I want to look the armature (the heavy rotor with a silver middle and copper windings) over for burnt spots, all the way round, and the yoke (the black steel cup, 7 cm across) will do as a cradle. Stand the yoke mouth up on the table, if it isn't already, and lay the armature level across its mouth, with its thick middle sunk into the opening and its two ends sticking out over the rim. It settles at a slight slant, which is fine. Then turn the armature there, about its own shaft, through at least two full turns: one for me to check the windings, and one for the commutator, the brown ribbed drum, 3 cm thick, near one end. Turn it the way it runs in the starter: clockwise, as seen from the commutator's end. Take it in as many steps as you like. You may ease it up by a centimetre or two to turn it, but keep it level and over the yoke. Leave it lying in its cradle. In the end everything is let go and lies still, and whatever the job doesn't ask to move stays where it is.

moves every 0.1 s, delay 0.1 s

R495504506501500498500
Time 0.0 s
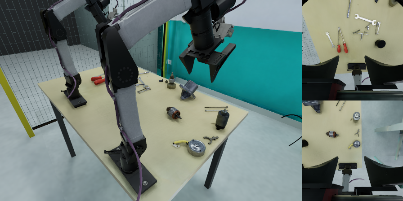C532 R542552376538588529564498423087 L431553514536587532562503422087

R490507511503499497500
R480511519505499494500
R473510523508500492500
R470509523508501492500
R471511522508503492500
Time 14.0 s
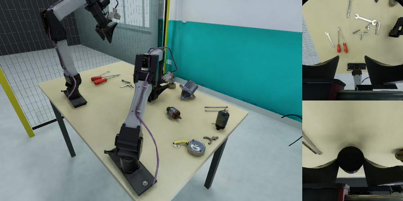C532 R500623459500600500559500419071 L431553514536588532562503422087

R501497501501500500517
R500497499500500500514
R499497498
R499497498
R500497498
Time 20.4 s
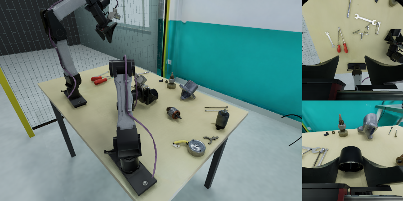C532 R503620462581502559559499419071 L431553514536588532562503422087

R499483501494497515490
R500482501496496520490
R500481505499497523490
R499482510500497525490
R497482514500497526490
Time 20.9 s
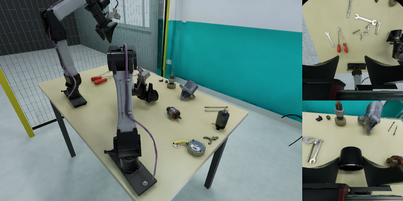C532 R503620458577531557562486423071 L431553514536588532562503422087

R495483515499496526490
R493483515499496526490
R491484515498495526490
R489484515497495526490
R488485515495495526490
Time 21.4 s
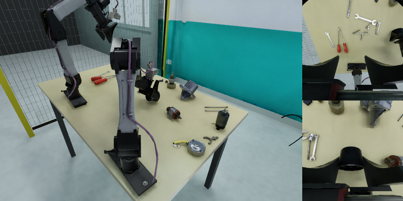C532 R504620457564560548566489426071 L431553514536588532562503422087

R488485516495495525490
R490485520496496524490
R492484521495496523490
R492484520495497522490
R493483520495497521490
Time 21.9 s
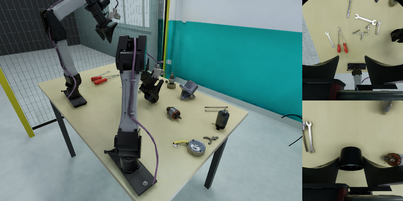C532 R502621455541586531571491431071 L431553514536588532562503422087

R494483520494496520490
R495482520494496520490
R496483520495495519490
R497485520495495518490
R497488519496495517490
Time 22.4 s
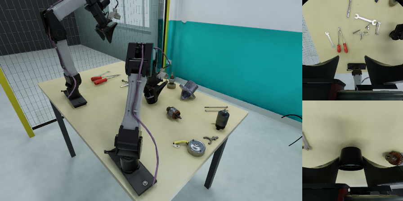C532 R500623455517598508574492434071 L431553514536588532562503422087

R497491519499496515490
R497489517502497511490
R497490516505498507490
R497492514506498505490
R498494512506499504490
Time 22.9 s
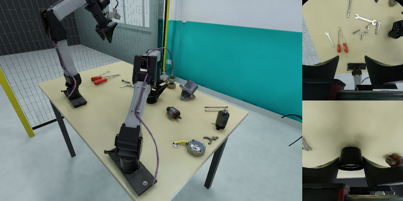C532 R500625457503600497577496437071 L431553514536588532562503422087

R498495510505499504490
R498497509504500503490
R499499508504500503490
R499499508504500503490
R498499508504501503490
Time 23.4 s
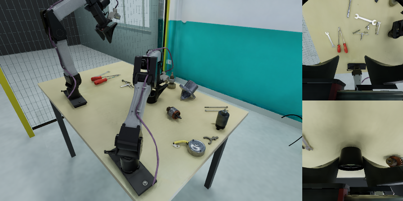C532 R500625457502600498578497438071 L431553514536588532562503422087

R498499508504501503490
R498499508504501502490
R498498508504500502490
R498498507504500502490
R499498506503500502490
R499498504
R499498502
R499498502
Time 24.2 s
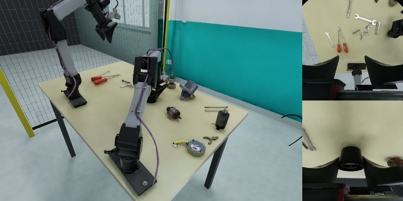C532 R500625459500600500578500438071 L431553514536588532562503422087

R500498502
R500497501
R500497501
R500498500
R500498500
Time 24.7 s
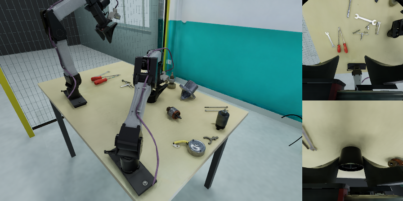C532 R499625459500600501578501438071 L431553514536588532562503422087

R500498500
R500498500
R500498500
R501498500501500500517
R501498500501500500517
R500498499500500500514
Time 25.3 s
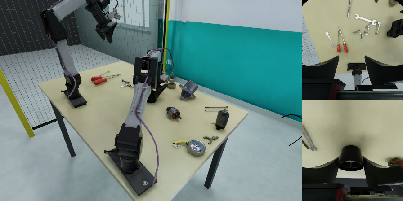C532 R499625460499600501578501438079 L431553514536588532562503422087

R500498498
R500498498
R500498499
R500493498501500499500 L505503495500503499493
R500488499 L510506490501505499493
R501477500503501497500 L520511481502510498500
R501465502506500496500 L525512473502513497500
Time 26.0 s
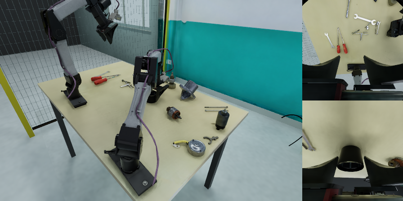C532 R499626459499600500578500437086 L434554513537587531560503420081

R502460504507501496500 L523511473502512496500
R503458500507501495500 L523511473502512496500
R505462499506501494500 L525513472501513496500
R505463495505501494500 L527515469501514496500
R509466487505502494500 L527516469501514496500
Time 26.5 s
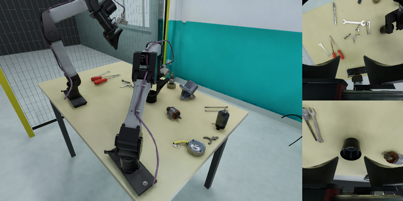C532 R500614459502600507578503438086 L445560503547584526543504410081

R512468478504503494500 L526515468501514496500
R515468475504503493500 L526514468501514496500
R521468471505503493500 L526514468500514495500
R525472468504504493500 L525514469500514495500
R526474465503503493500 L525514469499514496500
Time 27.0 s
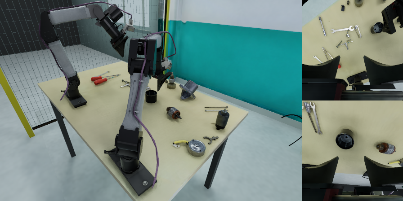C532 R502602450506599512577503436086 L458567492556581517523505403081

R520481475503502494500 L517510475499511497500
R519482476503501494500 L518511475498512497500
R520481472502501494500 L522515473498514497500
R523478466502502494500 L527518468498517497500
R520480475503502494500 L520518474498514499500
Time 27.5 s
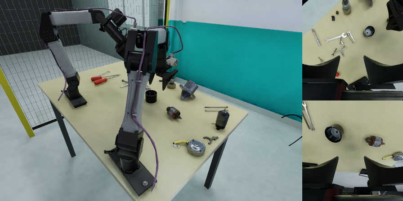C532 R508594438510598515574503433086 L468571483564577509509504401081

R520480476503501493500 L519519474499514500500
R519481473503501494500 L522518472499515499500
R522480466502502494500 L527520468499518498500
R519482474502501494500 L519519474499515500500
R518481475502501494500 L518520474499515500500
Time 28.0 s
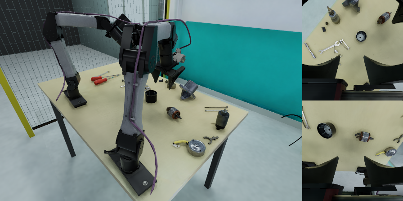C532 R515586426515597520572503431086 L478576473567574498493504400081

R518483471501501494500 L521518471498516498500
R522481464501502494500 L526521467498518498500
R517484471500501494500 L517520473498515500500
R516483471500500495500 L517520472498515500500
R516485468499500495500 L521517470498516498500
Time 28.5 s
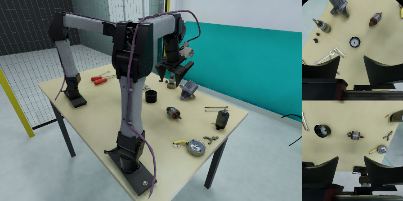C532 R521578416521595525570503429086 L487582465569572487478503403081

R519483463499501495500 L525520466498519498500
R514485471500501496500 L518516472499516499500
R513484472500500496500 L521512472498516497500
R514485469500500497500 L527506470498517494500
R517482465500501496500 L531508466497519494500
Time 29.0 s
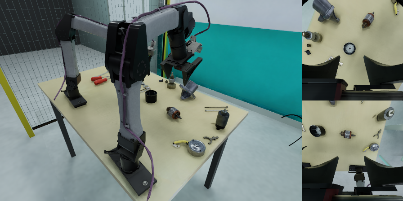C532 R527571405526593526568501426086 L494590456566571475463502407081

R512484474501500497500 L524504472498516495500
R511482476501499497500 L524502471498516494500
R513480474502499497500 L528500469497517493500
R518475470503499495500 L533504465497519493500
R513476478504498495500 L524504471497516495500
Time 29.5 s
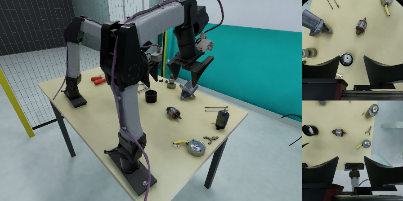C532 R533565392530592524564499423086 L504595447564568463448502415081

R512476479504498495500 L525505470497516495500
R512476477503498496500 L529503467496518493500
R515475472503499495500 L533504463496520493500
R511480482503498495500 L522504470496516495500
R507485489502497496500 L518503473497515495500
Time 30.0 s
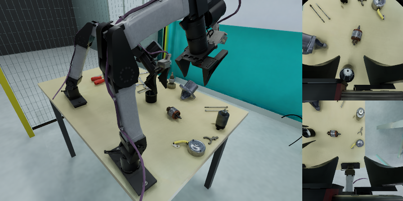C532 R539557380536590527562499422086 L514601438558564450434501425081

R504488494501497498500 L518501474496514495500
R504489494501498498500 L519501474497514495500
R505491495 L515504475497513497500
R505494496 L511503478497512497500
R504494497 L510501481497510497500
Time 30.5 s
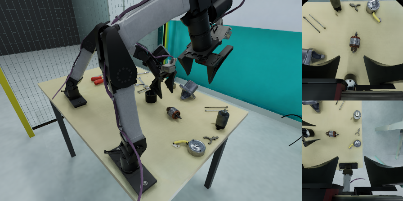C532 R541554377538588528563498422086 L521603432554561442426502433081

R503495499 L508500483497509497500
R503497500 L507500483498509498500
R503498501 L506501483498509498500
R503498501 L507501483498508498500
R503498501 L507501484497508498500
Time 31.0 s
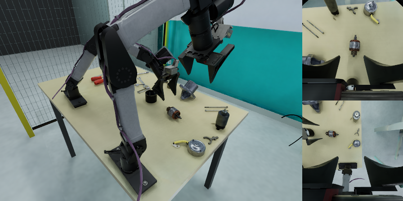C532 R541553376538588529563498423086 L524604429551560439422502437081

R503498501 L505500486497507498500
R503499501 L503500488498506498500
R502501501 L501499489498505498500
R502502501 L501498490498505498500
L501498490498505499500
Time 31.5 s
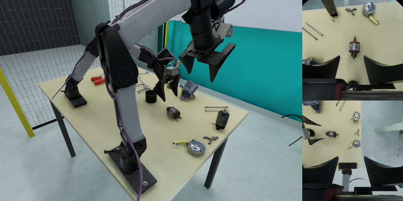C532 R541552376538588529564498423086 L525605427550559437421502439081

L501498490498505499500
L501499491499504499500
L500501494
L500501498
hold
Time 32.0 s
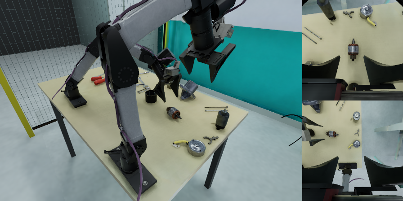C532 R542552376538588529564498423086 L526605425548558434418502442081

hold
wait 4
L501505499
L502509496
L505520490500501500500
L507527485
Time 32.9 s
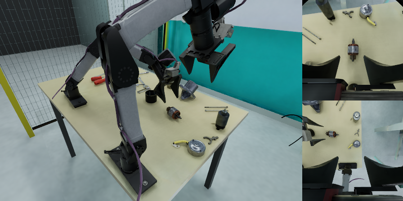C532 R542552376538588529564498423086 L526606424548558434418502443081

L504524486
L503521487
L505515490
L505516492500499500500
L502518493
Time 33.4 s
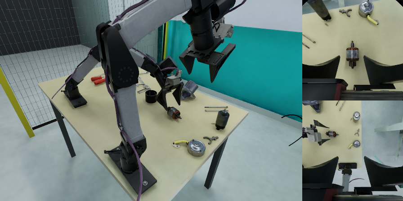C532 R542552376538588529564498423086 L528614419546557432416503445081

L503516494
L503510495
L504508496
L504508496
L503507497
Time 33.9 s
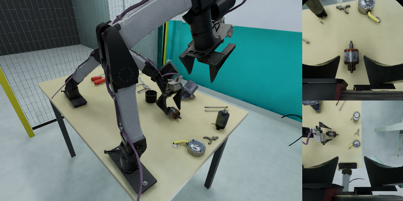C532 R542552376538588529564498423086 L529620418545557432416502446081

L503507497
L504505498
L503504499
L503503499
L503501499
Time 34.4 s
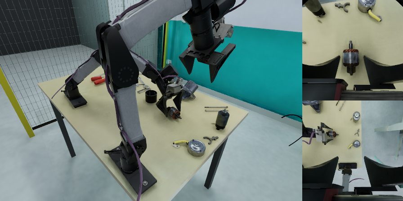C532 R542552376538588529564498423086 L529622417545557431416502446081

L503501499
L503501499
L503501499
L502501499
hold
hold
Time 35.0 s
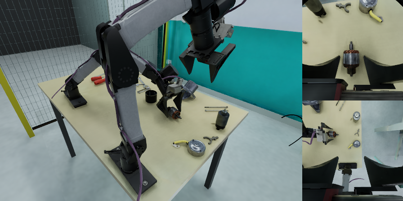C532 R542552376538588529564498423086 L529622416546557432417502445081

hold
hold
hold
hold
L499500500500501500460
L499501500500501500460
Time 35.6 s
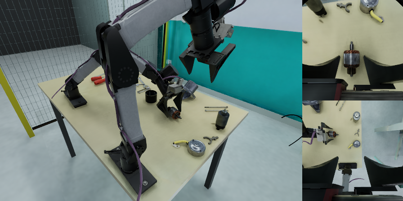C532 R542552376538588529564498423086 L530622416547558433417502444072

L499501500500501500460
L499500501500501500460
L500500501500501500460
L500500501500501500460
L499494501500500500490
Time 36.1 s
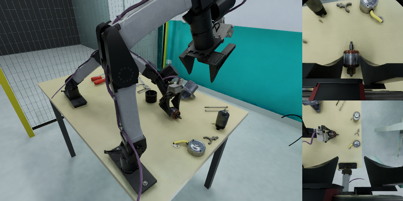C532 R542552376538588529564498423086 L530622416547558433417502444052

L498488502500499500490
L495474504500496500490
L493459506500494500490
L488445510500489500490
L486431512500484498490
L484419514499480496490
L492420508498484492490
L499424502496491489490
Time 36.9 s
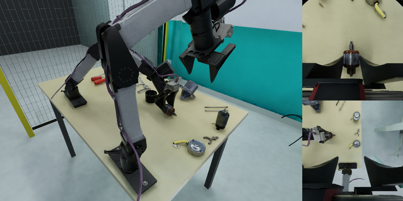C532 R542552376538588529564498423086 L523620422550566444427497432052

L496422503496488489490
L488422508497482490490
L490427507497485490490
L499429502496490488490
L497426506496487488490
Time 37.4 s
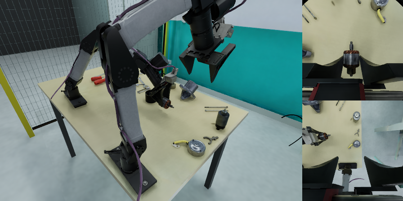C532 R542552376538588529564498423086 L519611424557567453439498421052

L488431511497481489490
L482431515498475490490
L482434516498473489490
L483440519497471488490
L483448522497470489490
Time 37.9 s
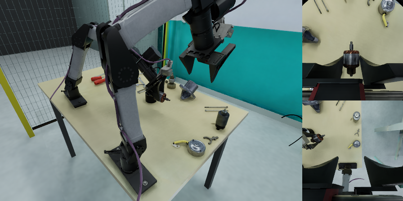C532 R542552376538588529564498423086 L512604428566569469458500409052

L481454524498469490490
L482455524498469490490
L482454524498468489490
L482453525498468488490
L481455527498467488490
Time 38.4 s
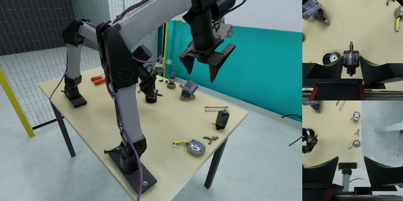C532 R542552376538588529564498423086 L503603435571571494489502401052

L480462528498467489490
L479468528499467489490
L479477528499467489490
L482480526499469489490
L486479524499474488490
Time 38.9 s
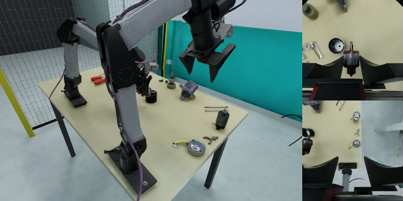C532 R542552376538588529564498423086 L494605441567572519522505403052

L490476522500477487490
L491475519500480487490
L493473517500482487490
L494473515500484488490
L495472515501486489490
